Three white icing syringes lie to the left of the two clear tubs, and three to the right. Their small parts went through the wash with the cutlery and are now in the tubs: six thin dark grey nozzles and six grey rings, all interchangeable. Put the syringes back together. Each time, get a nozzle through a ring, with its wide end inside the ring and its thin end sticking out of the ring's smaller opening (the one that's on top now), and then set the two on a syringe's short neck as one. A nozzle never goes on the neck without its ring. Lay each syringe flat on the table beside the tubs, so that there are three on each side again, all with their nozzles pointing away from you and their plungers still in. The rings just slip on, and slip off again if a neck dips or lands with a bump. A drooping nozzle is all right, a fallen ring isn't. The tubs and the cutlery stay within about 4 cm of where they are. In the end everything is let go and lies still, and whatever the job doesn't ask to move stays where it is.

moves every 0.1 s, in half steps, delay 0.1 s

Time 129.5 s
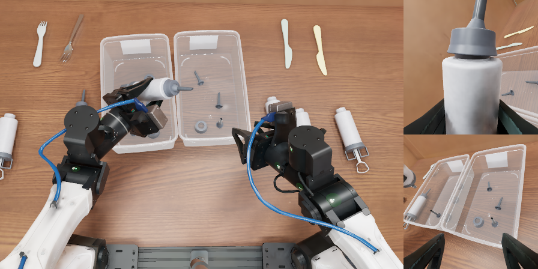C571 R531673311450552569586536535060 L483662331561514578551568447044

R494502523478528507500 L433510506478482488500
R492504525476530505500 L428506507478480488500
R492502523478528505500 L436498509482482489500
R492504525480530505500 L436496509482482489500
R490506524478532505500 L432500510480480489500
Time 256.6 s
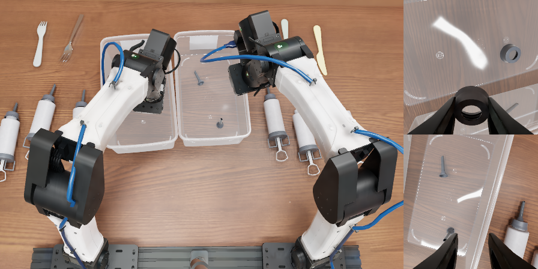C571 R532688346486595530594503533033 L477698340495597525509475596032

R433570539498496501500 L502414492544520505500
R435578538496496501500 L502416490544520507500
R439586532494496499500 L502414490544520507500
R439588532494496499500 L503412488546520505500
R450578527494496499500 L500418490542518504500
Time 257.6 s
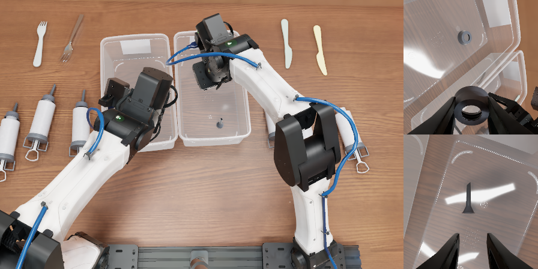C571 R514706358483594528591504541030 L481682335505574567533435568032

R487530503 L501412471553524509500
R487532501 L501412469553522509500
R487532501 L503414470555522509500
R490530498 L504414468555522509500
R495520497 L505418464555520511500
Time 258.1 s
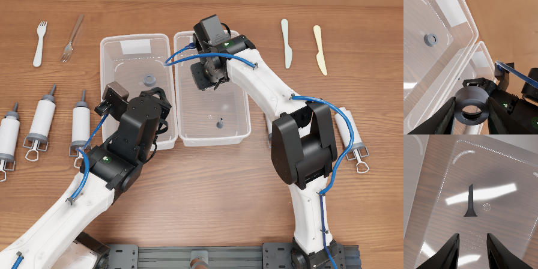C571 R513709358483595527591504541030 L484671331516549586543418538032

R498508501 L505418462555520511500
L506418460553520511500
L504420458553518511500
L508420457555520509500
L511422453555520511500
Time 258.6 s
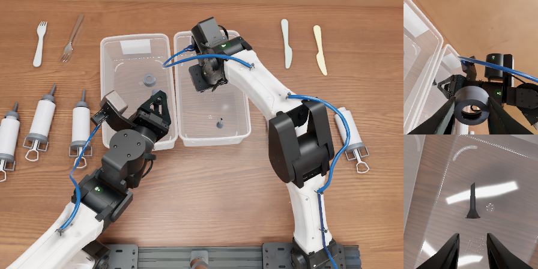C571 R512710358484595527591504540030 L486661325526519595550413504032

L512424449555522511500
L515422446555522511500
L518424445555522511500
L519424441555522511500
L519426439555522511500
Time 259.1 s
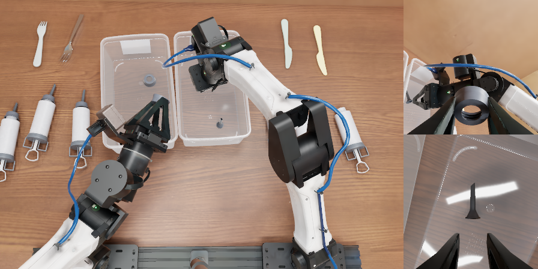C571 R512710358484595527591504540029 L488651318537490593552420471032

L520424435557520512500
L520426433557520512500
L519428429557520512500
L519430429557520512500
L520432427559520512500
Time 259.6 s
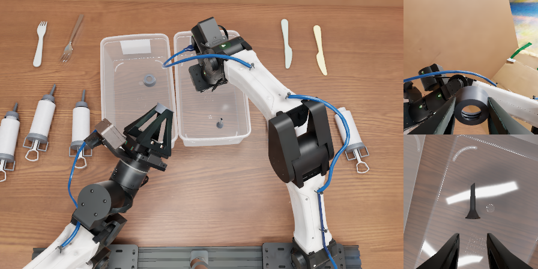C571 R512710358484595527591504540029 L491640309547463580551437441032

L519438429555518511500
L516454442541514510500
L513458448537512509500
L510458449536510505500
L508458450534510504500
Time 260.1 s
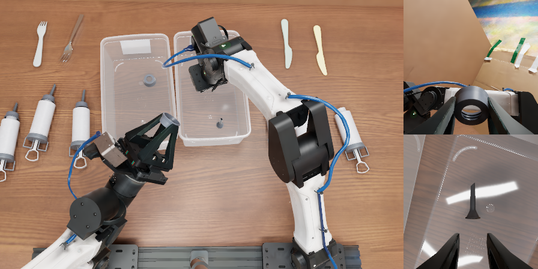C571 R512710358484595527591504540029 L494632300556448564548457424032

L507466456528508503500
L504466460524506502500
L501468461524506502500
L499466463525506500500
L499464461525506498500
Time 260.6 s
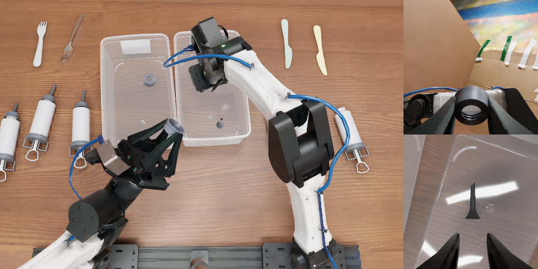C571 R512710358484595527591504540029 L496630296560443556546467418032

L499466463523506499500
L498468467521504499500
L495470470517504498500
L494472474515502497500
L492472475514502495500
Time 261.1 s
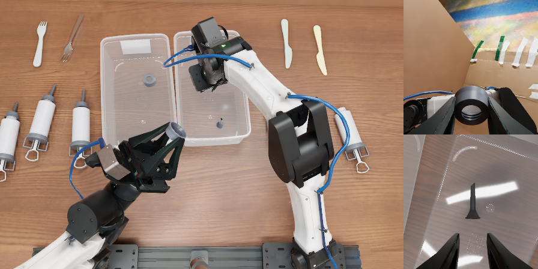C571 R512710358484595527591504540029 L497628294561440552545473415032

L492472475514502495500
L492472475514502495500
L493474478511502497500
L494480484509502496500
L498488491
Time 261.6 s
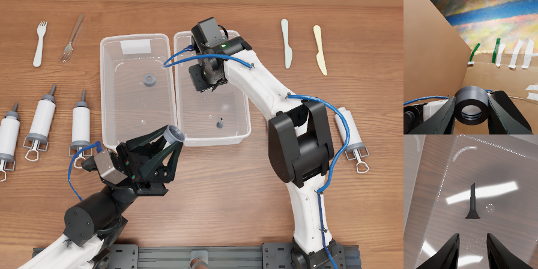C571 R512710358484595527591504540029 L496626292561437549544476414032

L500496498
hold
hold
R498514501
R497528503
R500530500
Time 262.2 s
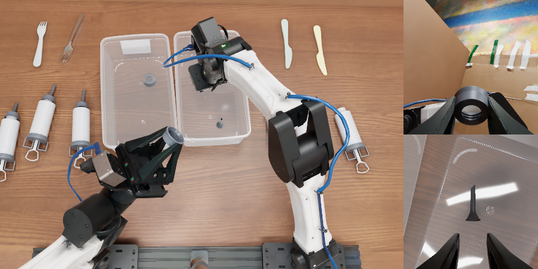C571 R512711359483594528591505541029 L496625291561436547544477413032

R501536496
R501536496
R501536496
R501532494
R499526496
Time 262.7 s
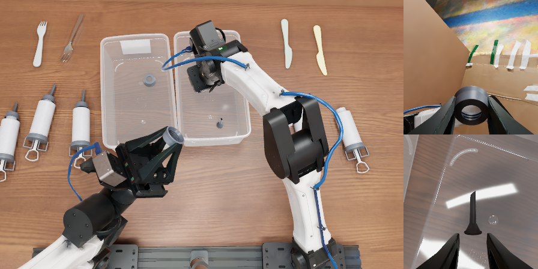C571 R511716360483594528591505541029 L496625291561436547544477413032

R499524496
R499524496
R498518500
R495510503
R495504503
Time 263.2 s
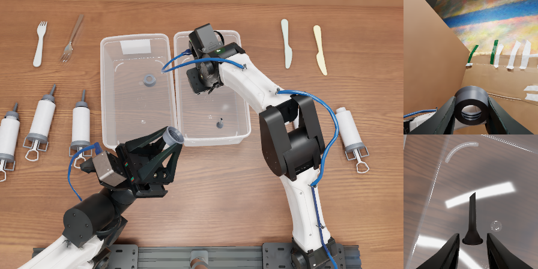C571 R511720361483595527591505540029 L496625291561436547544477413032

hold
R499500496
R499502494
R499502494
R501504494
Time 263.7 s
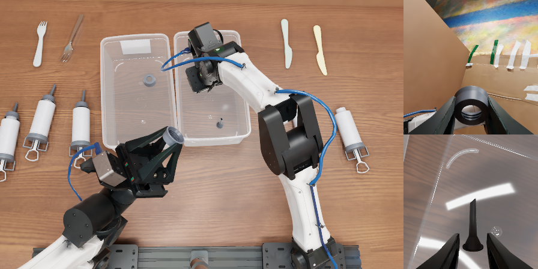C571 R510719362483595528591505540029 L496625291561436547544477413032

R499502496
R499502496
hold
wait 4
R500500500500500500494
R500500500500500500494
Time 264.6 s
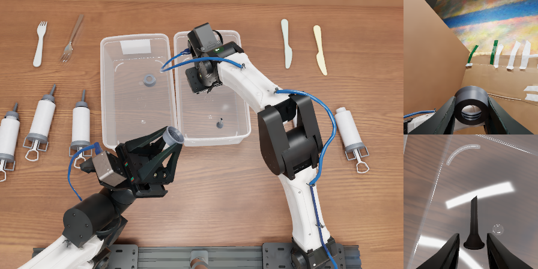C571 R510720361483595527591505541028 L496625291561436547544477413032

R500500500500500500488
R500500500500500500488
R500500500500500500492
R500500500500500500493
R500500500500500500494
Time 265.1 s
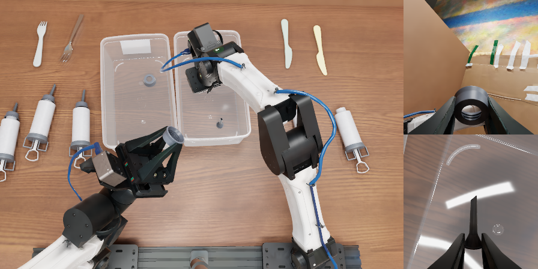C571 R510720361483595527591505541019 L496625291561436547544477413032

R500500500500500500494
R504478493500500500504
R510456486
R514422477502498500500
R515386471506494501500
R513356470515480497500
R510342465522468495500
R507354463523456489500
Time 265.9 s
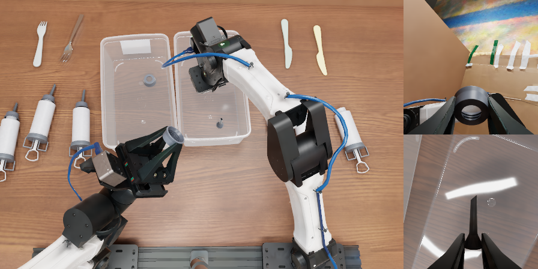C571 R513708355485596524590503544019 L496625291561436547544477413032

R508372461524450485500
R510390465525448483500
R512394468525448481500
R514394466525448481500
R512392468527448482500
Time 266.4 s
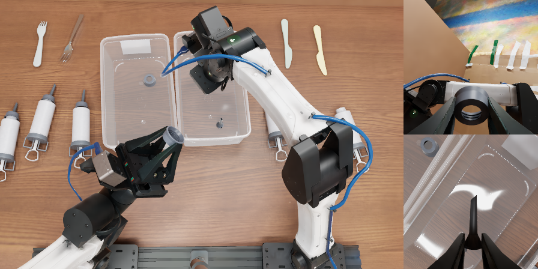C571 R513688348484595528573492568019 L496625291561436547544477413032

R511386470531448483500
R509382471530448485500
R509382471532448485500
R509382471532448485500
R512386468532448485500
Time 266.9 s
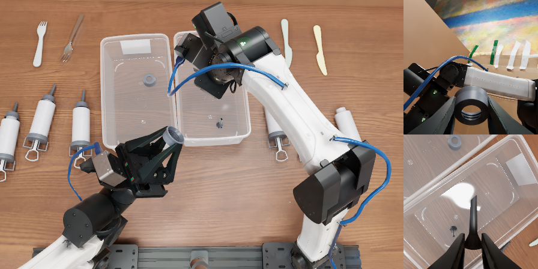C571 R514673341484593533547479585019 L496625291561436547544477413032

R510384467532448485500
R512386466532448485500
R510388465532448485500
R513390464534448486500
R511392462534448488500
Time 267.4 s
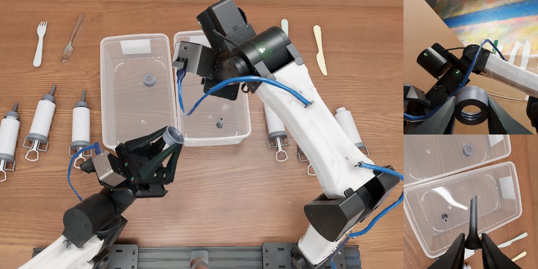C571 R514657335480590539516464592019 L496625291561436547544477413032

R514394460534448486500
R514396458534448486500
R513400456532448485500
R513402456532450487500
R511404455534450488500
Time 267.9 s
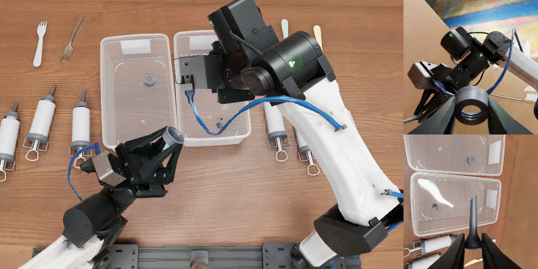C571 R515642329474586544484451586019 L496625291561436547544477413032

R512406451534450488500
R510410449534448488500
R509412447534448488500
R505418444534448488500
R502422443534450488500
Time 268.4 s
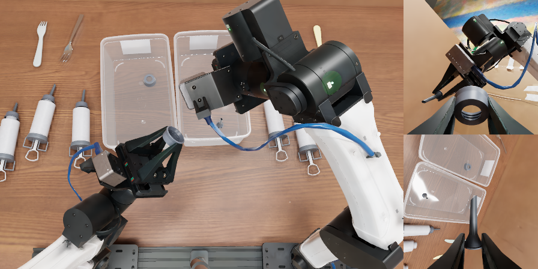C571 R515629321468581549456441568019 L496625291561436547544477413032

R500426440534450488500
R501430438534450488500
R499436438534452488500
R495442435534452488500
R501456453527466492500
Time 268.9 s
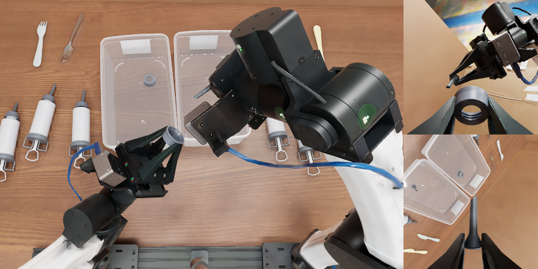C571 R511619312459576550434437541019 L496625291561436547544477413032

R500468459522474493500
R497476460520480495500
R493480461518480494500
R504486474515488496500
R508494485511496497500
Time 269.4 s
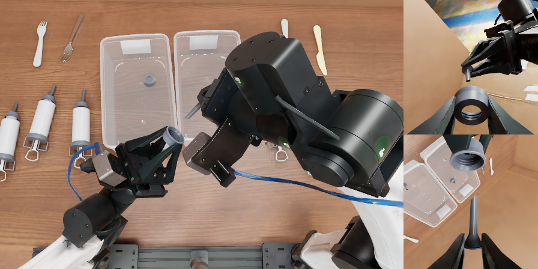C571 R507615303452572549426436521019 L496625291561436547544477413032

R507500487509500498500
R505502487506500499500
R505502487506500499500
R507500489506502501500
R507500489506504501500
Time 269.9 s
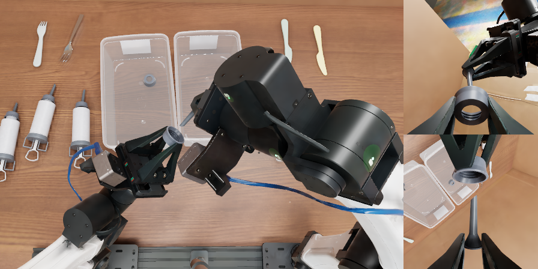C571 R504617301451572549424437517019 L496625291561436547544477413032

R509500490504504501500
R512496493504504501500
R515492496503506503500
R515490496503506503500
R515490496503504503500
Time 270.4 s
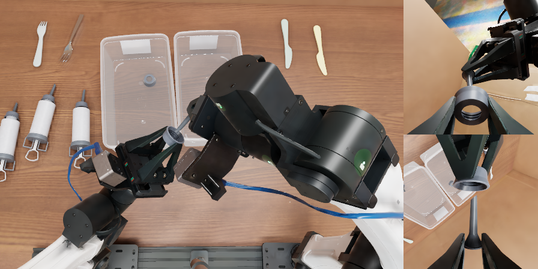C571 R503618300452572549423438517019 L496625291561436547544477413032

R515490496505504503500
R515490497503504503500
R513492497
R509494498
R504500499
